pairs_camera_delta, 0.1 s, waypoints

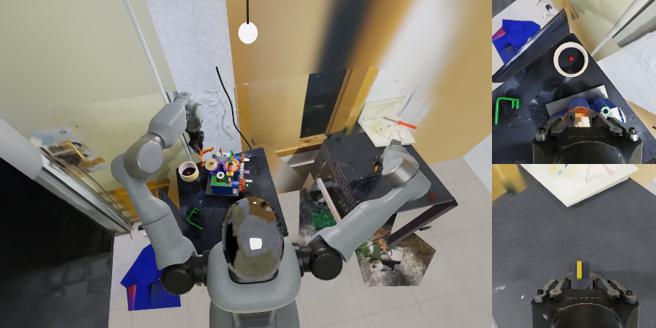R 711 12 1387, 26 16 95, 89 35 -30, 28. L -221 -60 1245, 2 53 85, 37 -79 49, 22. Camera 1247, -2 -54 -84

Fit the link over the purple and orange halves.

R: position x=+0 y=+0 z=+0 rotation rx=+0.0 ry=+0.1 rz=-0.1 grip=-1 | L: position x=-1 y=+2 z=+2 rotation rx=-0.2 ry=-0.2 rz=+0.1 grip=-17
